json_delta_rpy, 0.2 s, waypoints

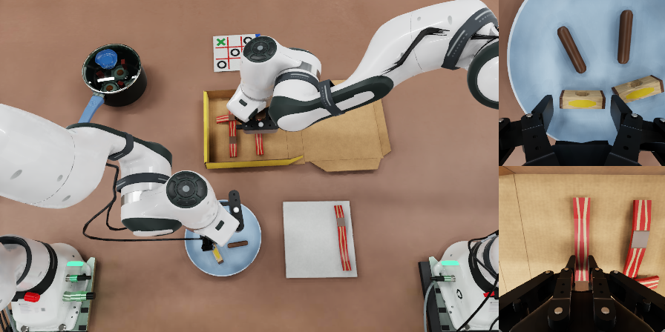R 407 3 22, 0 1 -100, -5 100 1, 19. L 105 135 36, 1 0 -100, -99 -14 -1, 65. Camera -108 16 1032, 36 1 -93, 0 -100 -1

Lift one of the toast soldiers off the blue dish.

{"right": {"position": {"x": -0.4, "y": -2.2, "z": -0.9}, "rotation": {"roll": -0.4, "pitch": 0.0, "yaw": -0.5}, "grip": 0.39}, "left": {"position": {"x": -0.5, "y": -0.3, "z": -9.8}, "rotation": {"roll": 0.1, "pitch": 0.2, "yaw": 0.1}, "grip": 0.74}}
